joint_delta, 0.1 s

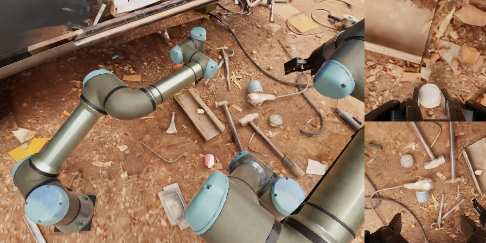R joints 45 -127 112 -95 -71 -40, 369 -460 426, 46 0 -89, 2 100 1, 88. L joints 43 -25 33 -98 -90 -1, 695 -141 43, 0 1 -100, 71 71 0, 34. Camera -126 -39 936, 52 -2 -86, -3 -100 0

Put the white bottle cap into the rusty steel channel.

L500494488518499500466
